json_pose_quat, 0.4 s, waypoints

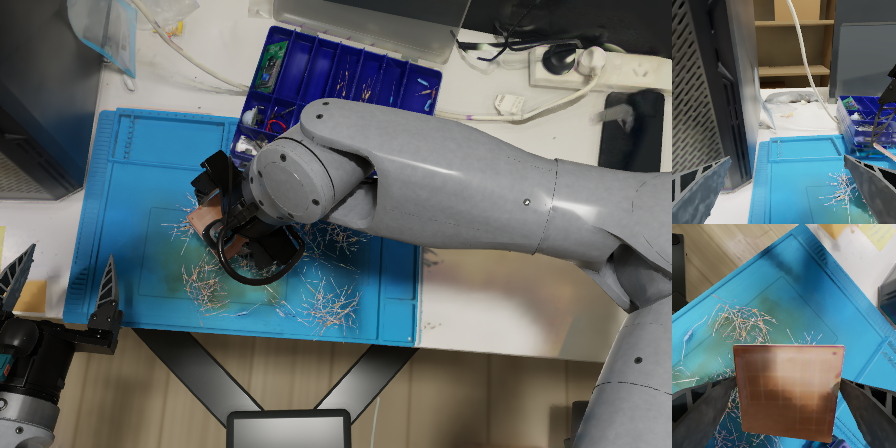R 341 73 92, 0 46 -89, 75 59 31, 71. L 289 227 147, 96 -13 -25, -14 -99 -1, 83. Camera 137 -16 858, 26 -6 -96, -2 -100 6
{"right": {"position": [0.341, 0.073, 0.092], "rotation": [0.095, -0.397, -0.887, -0.217], "gripper": 0.071}, "left": {"position": [0.289, 0.227, 0.147], "rotation": [0.040, 0.789, -0.055, 0.611], "gripper": 0.083}}

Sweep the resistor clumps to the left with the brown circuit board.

{"right": {"position": [0.328, 0.011, 0.096], "rotation": [0.150, -0.508, -0.802, -0.278], "gripper": 0.030}, "left": {"position": [0.289, 0.227, 0.148]}}
